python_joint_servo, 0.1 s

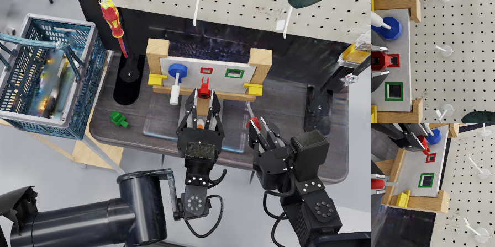R joints 7 -5 18 -139 4 62 12, 446 -55 289, 81 43 -41, 46 -89 -1, 14. L joints -26 31 -69 -111 33 1 73, 482 62 302, 99 10 0, 10 -99 -1, 26. Camera 231 46 857, 32 7 -94, 21 -98 0
right.servo_j([0.130, -0.086, 0.315, -2.425, 0.065, 1.077, 0.209])
right.gripper.move(0.014)
left.servo_j([-0.448, 0.543, -1.196, -1.932, 0.576, 0.021, 1.276])
left.gripper.move(0.026)

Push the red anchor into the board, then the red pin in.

right.gripper.move(0.000)
left.servo_j([-0.449, 0.538, -1.187, -1.926, 0.588, 0.020, 1.267])
left.gripper.move(0.015)
